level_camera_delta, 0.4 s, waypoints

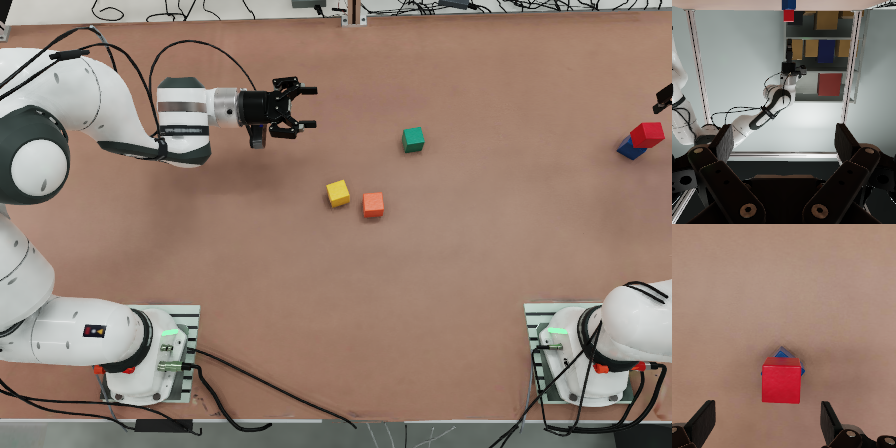R 779 853 566, -3 100 3, 100 3 0, 87. L -69 781 546, 100 0 -1, 1 0 100, 88. Camera 1031, -3 95 32, 100 3 0

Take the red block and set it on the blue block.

R507498496497502495501 L500500500500500500501
